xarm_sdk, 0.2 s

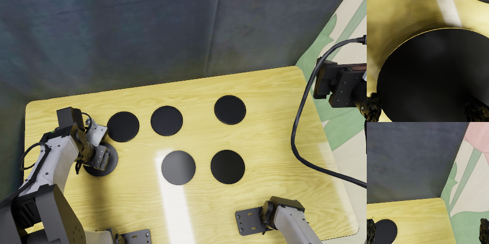R 260 -315 438, 84 -23 -48, -20 -97 12, 93. L 277 280 25, 4 8 -100, -42 -91 -9, 75. Camera 67 22 824, 33 -6 -94, -18 -98 0
right.set_servo_cartesian([259.7, -314.7, 438.3, 165.8, -60.1, 1.0])
right.set_gripper_position(838)
left.set_servo_cartesian([276.8, 279.7, 25.0, -174.9, -0.2, -24.7])
left.set_gripper_position(678)

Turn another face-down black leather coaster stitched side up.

right.set_servo_cartesian([259.9, -314.8, 438.2, 165.8, -60.1, 1.0])
right.set_gripper_position(845)
left.set_servo_cartesian([273.6, 274.0, 31.2, -162.1, 0.6, -23.1])
left.set_gripper_position(629)
